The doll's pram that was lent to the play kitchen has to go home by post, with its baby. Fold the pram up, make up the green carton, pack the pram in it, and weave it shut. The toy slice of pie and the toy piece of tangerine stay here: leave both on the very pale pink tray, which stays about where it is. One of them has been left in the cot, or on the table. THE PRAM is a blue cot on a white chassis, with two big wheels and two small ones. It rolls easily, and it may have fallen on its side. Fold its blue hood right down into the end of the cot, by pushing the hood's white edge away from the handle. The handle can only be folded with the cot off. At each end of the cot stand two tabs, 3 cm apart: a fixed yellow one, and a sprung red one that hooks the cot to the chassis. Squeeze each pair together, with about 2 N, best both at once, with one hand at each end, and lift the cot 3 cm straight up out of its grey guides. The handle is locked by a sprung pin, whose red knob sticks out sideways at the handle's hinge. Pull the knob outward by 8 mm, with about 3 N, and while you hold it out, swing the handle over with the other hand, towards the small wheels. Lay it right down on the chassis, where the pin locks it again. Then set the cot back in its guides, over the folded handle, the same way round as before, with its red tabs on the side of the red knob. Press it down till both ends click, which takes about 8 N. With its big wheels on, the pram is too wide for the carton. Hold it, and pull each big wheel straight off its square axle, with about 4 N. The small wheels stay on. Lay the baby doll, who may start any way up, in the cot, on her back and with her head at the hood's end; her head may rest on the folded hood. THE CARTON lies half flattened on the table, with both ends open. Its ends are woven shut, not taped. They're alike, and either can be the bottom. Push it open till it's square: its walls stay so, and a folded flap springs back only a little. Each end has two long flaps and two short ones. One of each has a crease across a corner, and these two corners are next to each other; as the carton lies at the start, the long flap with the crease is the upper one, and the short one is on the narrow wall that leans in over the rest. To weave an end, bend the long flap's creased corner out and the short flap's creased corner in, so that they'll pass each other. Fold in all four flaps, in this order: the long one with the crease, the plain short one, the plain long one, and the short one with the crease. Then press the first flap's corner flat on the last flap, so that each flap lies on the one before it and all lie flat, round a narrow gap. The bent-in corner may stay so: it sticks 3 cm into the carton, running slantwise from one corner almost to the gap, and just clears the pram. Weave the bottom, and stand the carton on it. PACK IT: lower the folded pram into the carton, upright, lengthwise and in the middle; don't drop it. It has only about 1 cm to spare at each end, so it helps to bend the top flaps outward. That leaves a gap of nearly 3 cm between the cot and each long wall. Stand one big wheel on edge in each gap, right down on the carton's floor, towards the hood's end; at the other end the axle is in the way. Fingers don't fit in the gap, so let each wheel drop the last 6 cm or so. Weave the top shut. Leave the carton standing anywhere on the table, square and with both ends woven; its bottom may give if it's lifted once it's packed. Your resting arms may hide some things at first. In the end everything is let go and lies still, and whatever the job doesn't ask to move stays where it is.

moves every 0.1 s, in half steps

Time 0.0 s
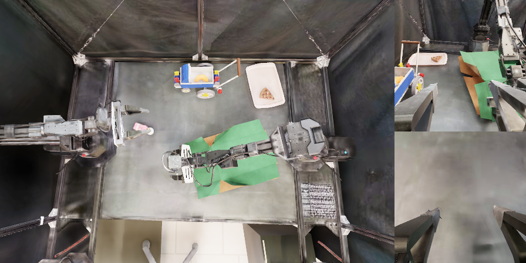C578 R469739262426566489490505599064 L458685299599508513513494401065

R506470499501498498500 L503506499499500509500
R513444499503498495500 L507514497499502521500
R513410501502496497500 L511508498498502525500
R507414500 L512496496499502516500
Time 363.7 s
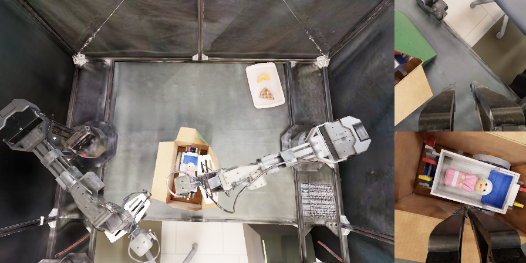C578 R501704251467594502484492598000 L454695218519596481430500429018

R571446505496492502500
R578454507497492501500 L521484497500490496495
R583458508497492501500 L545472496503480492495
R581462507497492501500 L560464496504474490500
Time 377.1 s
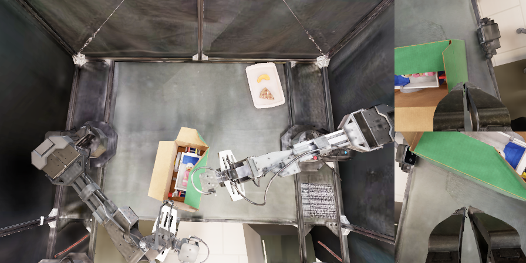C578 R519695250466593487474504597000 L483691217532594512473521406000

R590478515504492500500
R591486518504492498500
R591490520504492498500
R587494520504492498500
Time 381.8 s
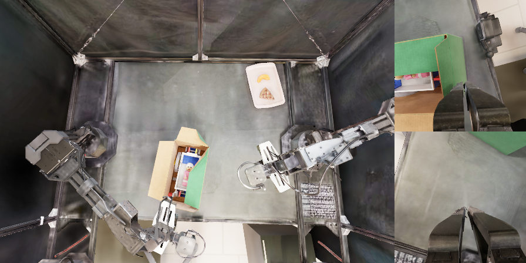C578 R549692256468594488465500594000 L481701219533594509472519406000

R506504502 L501514562
R505504503 L510508573
R506502502 L513514577
R505504503 L510528566
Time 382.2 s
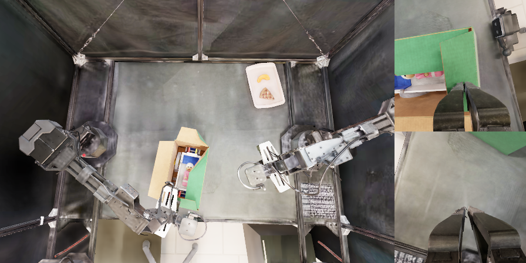C578 R549692256468594488465500594000 L483704230533594508473518405000

R506504502 L507542556
R505504503 L505552541501500503500
R506502502 L501560532
R506502502 L499542521
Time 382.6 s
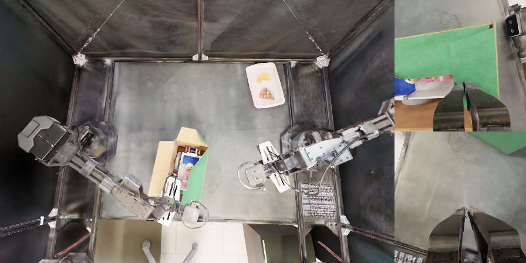C578 R549692256468594488465500594000 L485710235534594507473517405000

R505502503 L496528514
R506504502 L494528513506500506500
R505502503 L494528513506500506500
R505504503 L490488508504500505500
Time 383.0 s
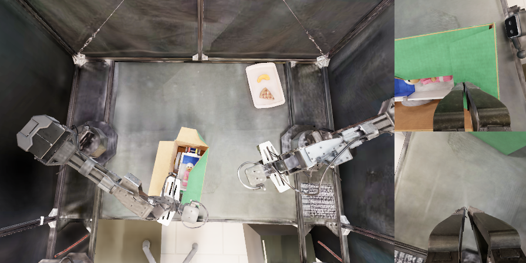C578 R549692256468594488465500594000 L484710235535594506473516405000

R506502502 L485446502503500502500
R505504503 L465446518496502495500
R506504502 L447456530489504488500
R506504502 L434472543488506485500
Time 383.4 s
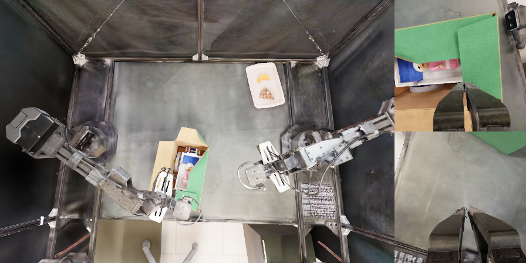C578 R549692256468594488465500594000 L479702239538593504473515405000

R506504502 L447488535492506490500
R506504502 L446498537492504490500
R505502503 L439502544490504489500
R505502503 L432500551490504486500
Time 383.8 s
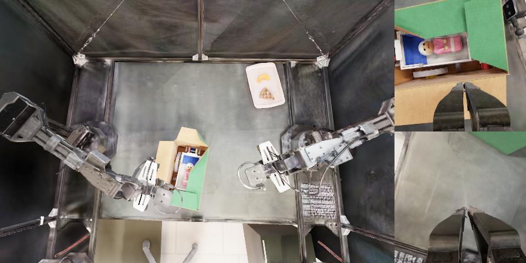C578 R549692256468594488465500594000 L469700246545589497472511405000

R505504503 L449504539492504490500
R505502503 L447514535495504485500
R506504502 L439522537497506479500
R506502502 L434524536497506475500
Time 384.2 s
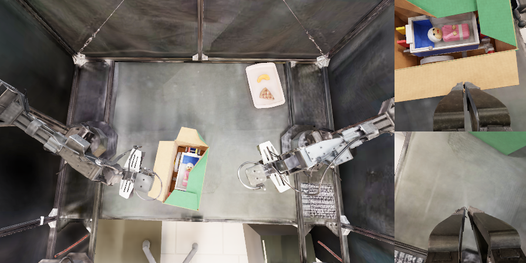C578 R549692256468594488465500594000 L459700253555583492472510405000

R506504502 L437542531499506476500
R506504502 L443560530501506477500
R505504503 L452562526503506481500
R505506503 L473572516504506490500
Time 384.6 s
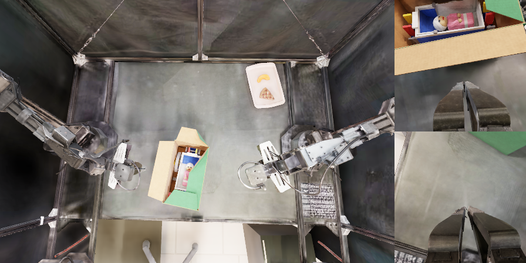C578 R549692257468594488465500594000 L451706259567573490473512405000

R503504502 L492588509506504499500
R503502502 L500592507507502504500
R503502502 L528570501507502504500
R503504502 L552544493503502502500
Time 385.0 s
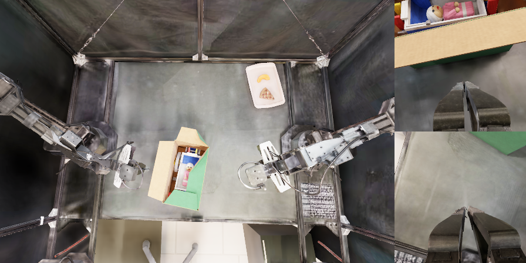C578 R549692257468594488465500594000 L453717259568572489472513405000

R503502502 L558506492502500504500
R503502502 L550472492500500507500
R503502502 L541448491500500514500
R503502502 L539440491500496522500
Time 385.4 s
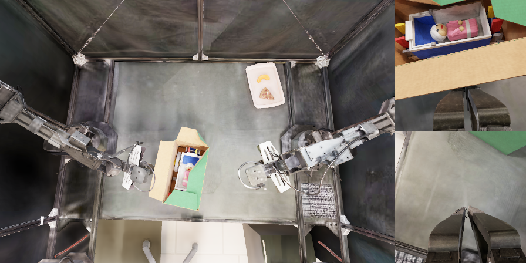C578 R549692257468594488465500594000 L462710257565575490470513405000

R503502502 L549446491502496527500
L558456487501496532500
R503504502 L571476486501496532500
R502504501 L576496485501496532500
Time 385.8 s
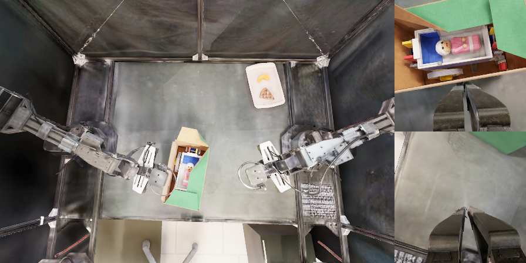C578 R549692257468594488465500594000 L472702255551585492470509405000

L574522485501498532500
L568540486502498530500
L549556491503498528500
L533562493503498525500
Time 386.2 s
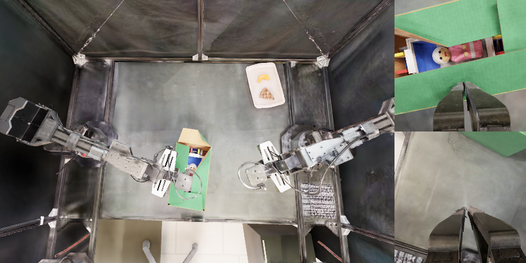C578 R549692257468594488465500594000 L482708253536593494469506405000

L517544496503500518500
L507528500501500510500
L497524501502500508500
L499524502501500506500
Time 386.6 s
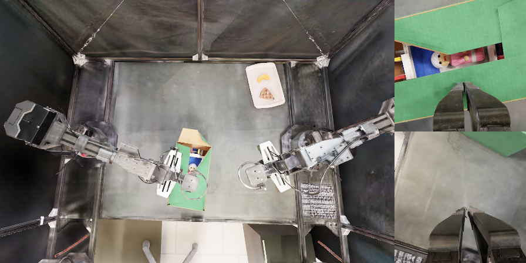C578 R550692257468594488465500594000 L484710253533594494469505405000

L492486502
L486450503
L492410505
L500378500
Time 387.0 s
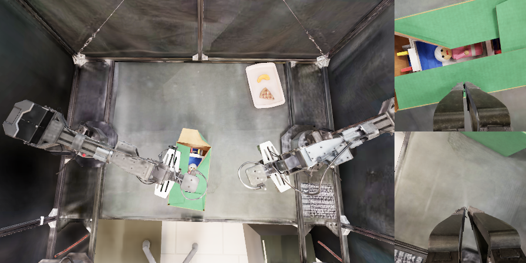C578 R550692257468594488465500594000 L483701254530595495470505405000

L500408522491500511500
L500446545485500524500
L501494565478500531500
L501528569471500534500
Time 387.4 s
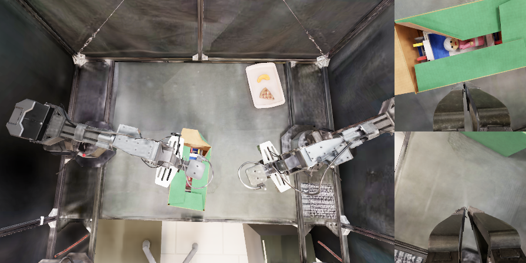C578 R550692257468594488465500594000 L483692262517598486469492405000

L500534564465500530500
L503532559461500525500
L504520557456500517500
L504516557454500513500
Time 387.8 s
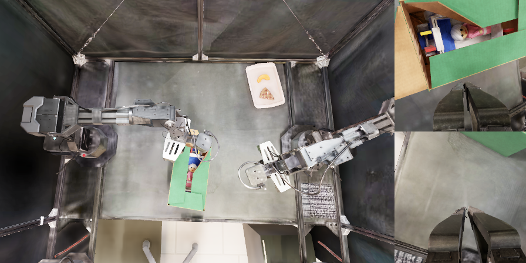C578 R550692257468594488465500594000 L483697274504593464472467410000

L507506556452500505500
L509500556452500500500
L510492559452498493500
L509486560453498489500
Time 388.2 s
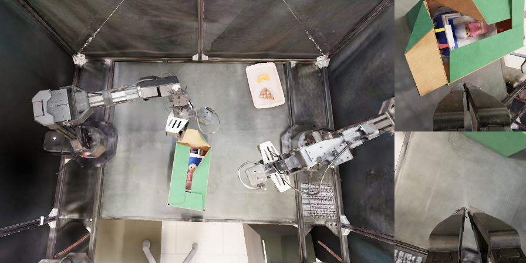C578 R550692257468594488465500594000 L484697285505580441472444422000

L511480561453496484500
L511476564455494481500
L510472566458494476500
L508468569462492471500
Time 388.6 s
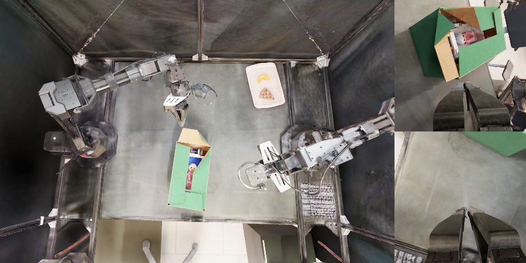C578 R550692257468594488465500594000 L485694298516562424468430436000

L503496566463492472500
L502518560467492474500
L498524537475494484500
L497534512484496492500
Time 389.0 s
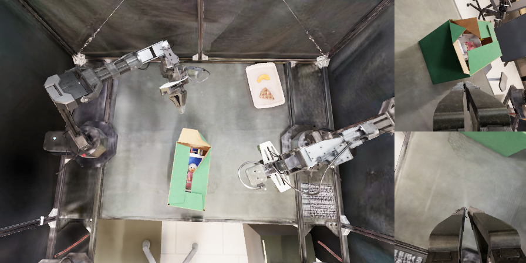C578 R550692257468594488465500594000 L485696309528548417461426444000

L499540494489500495500
L500542488492502497500
L500536488494502498500
L498530489494500498500
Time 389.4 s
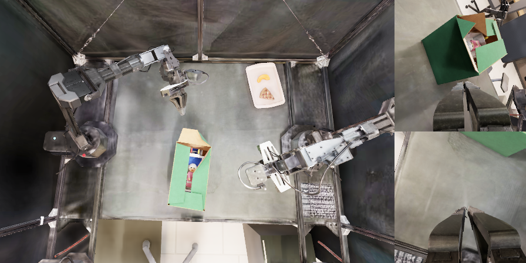C578 R550692257468594488465500594000 L485703309528547416460426446000

L498528489
L498524489494502498500
L496522491494502498500
L498520489
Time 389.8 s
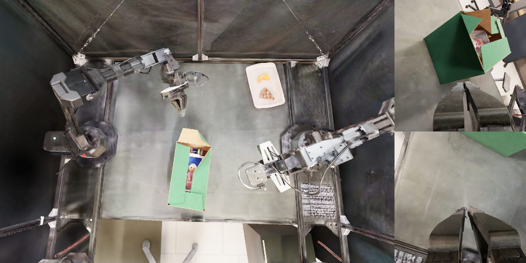C578 R550692257468594488465500594000 L485706309528546416460426446000

L498514489
L498508492
L500502493
L502498494497502498500
L502496494
L502496494
L502498494
L502496494
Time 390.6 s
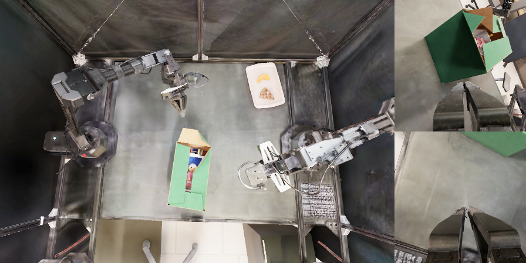C578 R550692257468594488465500594000 L485707309528546416460426446000

L503496495
L503496495
L503498495
L503498495
L503496495
L503496495
L503498495
L503496495
L503498495
L503496495
L503496495
L503498495
L503496495
L503496495
L505494496
L503498495
L503498495
L503498495
L503496495
L503498495
L500498496
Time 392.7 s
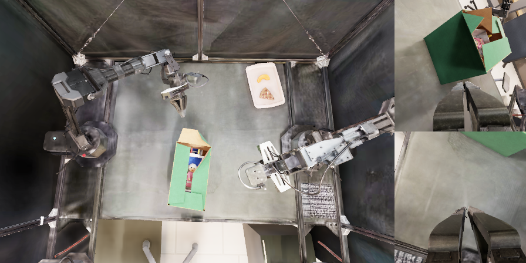C578 R550692257468594488465500594000 L485707308528545415459426447000

L502498497
hold
hold
R471502508497506508500 L512510474501506503500
R443508516496510514500 L521522449503514507500
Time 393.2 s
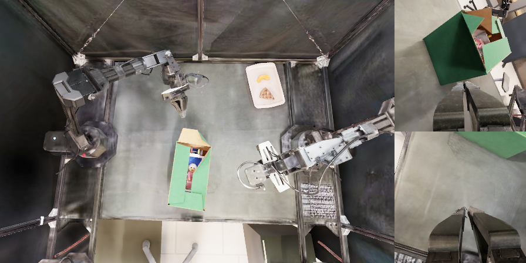C578 R547693257466593488466500594000 L486708307527545415459425448000

R422510521495514518500 L531530430504520509500
R444508517499510513500 L522522447504514509500
R445506519498508515500 L510504459505508508500
R434502525497510519500 L503488466507502504500
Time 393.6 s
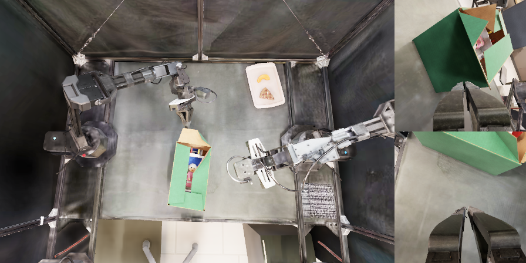C578 R536694260457590489472499596000 L490711297517547414458424450000

R422504533496514521500 L501478461508502503500
R422504540498514522500 L498464458515500498500
R423504543498514522500 L493462462522496495500
R424500544498514522500 L492460469526492493500
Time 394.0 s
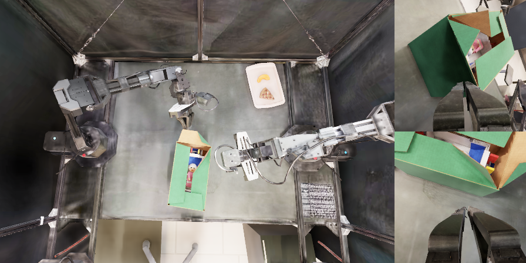C578 R523696266446583491481498598000 L490707292519555419458430443000

R451498528500508514500 L491464461531490492500
R477494514502502508500 L488470452535488489500
R492490502 L487480442539488487500
R493490500 L485492438539488487500
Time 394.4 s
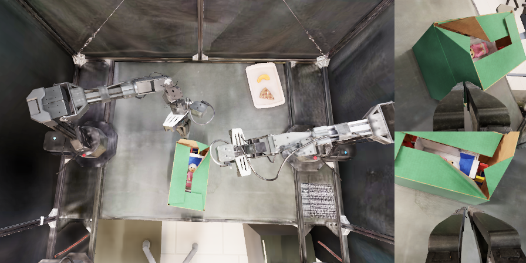C578 R519697269443582493484497599000 L489703284528570434458447426000

R494490501 L486508441539488487500
R494490501 L486518444539488487500
R494490498 L486534451540488485500
R494490498 L485544457539488484500
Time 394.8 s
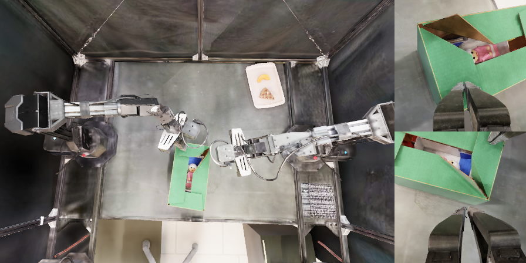C578 R519697269443582493483497599000 L487707275539580454461470413000

R494490498 L486554470536490485500
R496490500 L487560480532490487500
R494488501 L487552487519494496500
R493488500 L487542491511500502500
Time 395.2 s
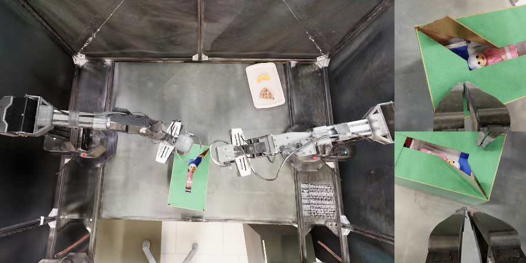C578 R519697269443582493483497599000 L488709272551580469464487408000

R496490500 L483542496505502510500
R496490500 L483540496502502511500
R494490498 L480510501504500509500
R496490500 L480482506502500508500
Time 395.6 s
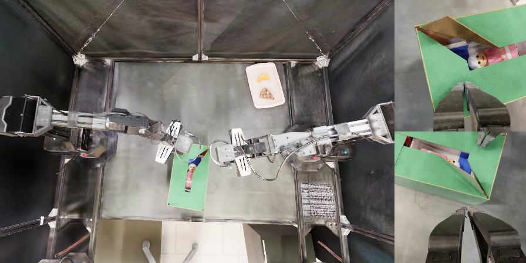C578 R519697269443582493483497599000 L487709272550581470464488407000

R496490500 L482468510503500507500
R494488498 L482470479504506505514
R496490500 L484476451504512505509
R496490500 L483480427504518505505
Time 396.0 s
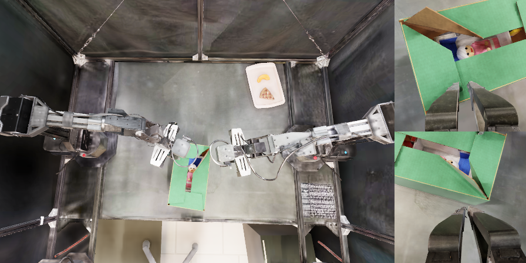C578 R519697269443582493483497599000 L482706267543585468460487409009

R496490500 L489480443503514502500
R496490500 L487484446505512503507
R496490500 L483484442506512506508
R496490500 L478484427507516507505
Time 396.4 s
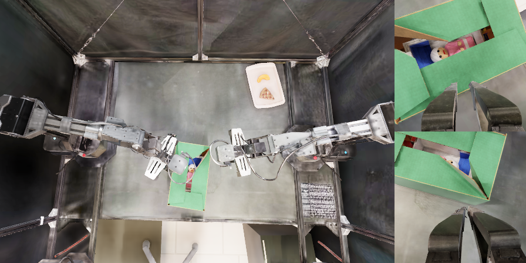C578 R519697269443582493483497599000 L478704256536587467452487413015

R496490500 L471486422508518505509
R496490500 L468486427508516505508
R496490500 L467486429508516505505
R496488500 L465484432511516505509
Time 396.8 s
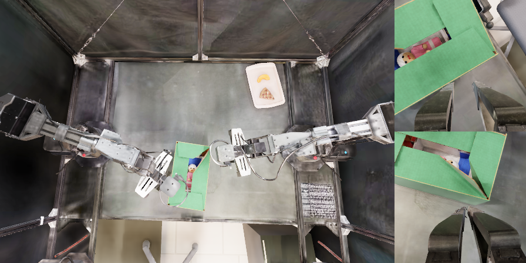C578 R519697269443582493483497599000 L472701243529590467443488419024

R496490500 L461484435512514503509
R496490500 L459482434512514503505
R496490500 L476490459509508501500
R496490500 L475488461507508500509
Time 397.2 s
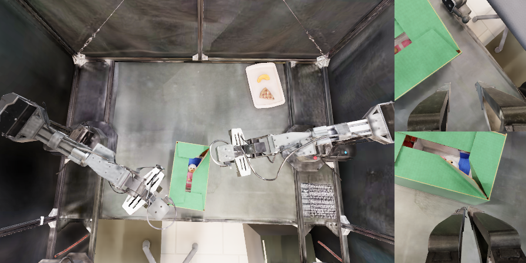C578 R519697269443582493483497599000 L464698233523592470436491424033

R496490500 L469484459510508499509
R496490500 L459482445512512500506
R496490500 L470486457508510498500
R496490500 L476488468507506497510
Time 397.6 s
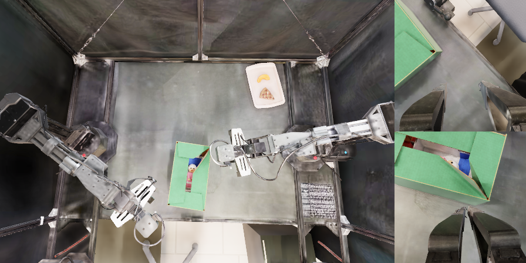C578 R519697269442581493483497599000 L457696226520594473431494428042

R496490500 L478488474507502497509
R497490498 L477486473507504497505
R498492499 L478486474507504497500
R497492501 L487490480505502496500
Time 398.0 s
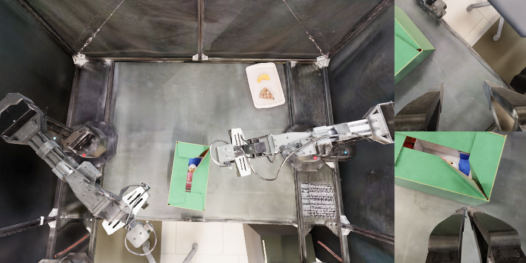C578 R519696269442581493483497599000 L452694222520595476429497430049

R497492501 L494492484
R498492499 L494492487502500497500
R498492499 L496494488504500498500
R498492499 L499496490
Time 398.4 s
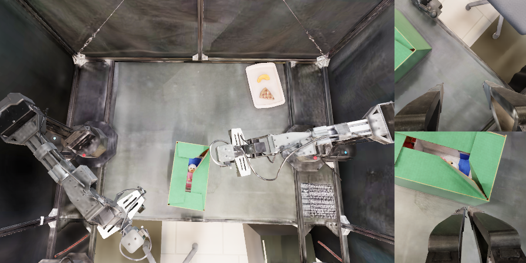C578 R519696269442581493483497599000 L449693220519595477427498431049

R497492501 L503498492
R497492501 L506498494
R499494497 L507494500
R500498496 L507488504499496494500
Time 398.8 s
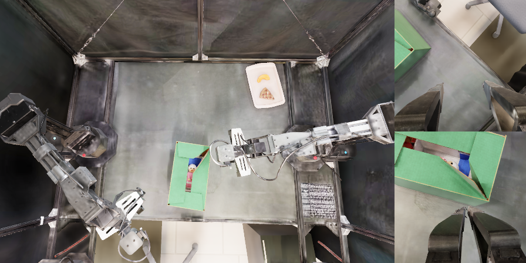C578 R518696269442581493483496598000 L449692219519596477427498431049

R502498497 L507490504499496494500
L506492502499496494500
R503500495 L508494503
R504500498 L506494502
